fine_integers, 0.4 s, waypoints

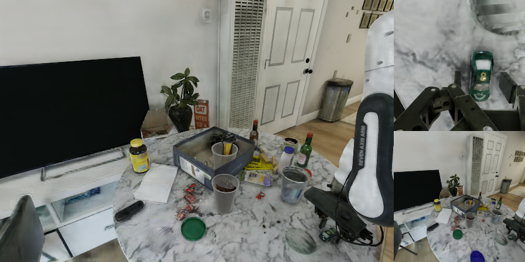R 263 28 15, 0 0 -100, 94 -34 0, 52. Camera 259 603 592, 66 -61 -45, -69 -72 -3
26255,2841,1503,-25732,-17998,-19,5237

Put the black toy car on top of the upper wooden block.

26191,2897,1597,-25845,-17842,-21,1203
